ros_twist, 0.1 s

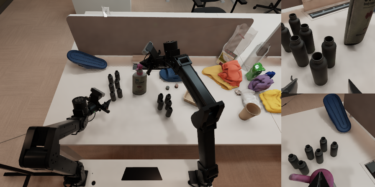R 513 3 278, 36 82 -44, 91 -41 0, 0. L 396 205 109, 78 -51 -35, -55 -84 1, 54. Camera -85 21 863, 57 -2 -82, 0 -100 2

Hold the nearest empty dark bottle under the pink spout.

right_twist: {linear: {x: 0.000, y: 0.000, z: 0.000}, angular: {x: 0.00, y: 0.00, z: 0.00}}
right_gripper: {position: 0.000}
left_twist: {linear: {x: 0.025, y: 0.005, z: -0.001}, angular: {x: -0.01, y: 0.00, z: 0.07}}
left_gripper: {position: 0.054}
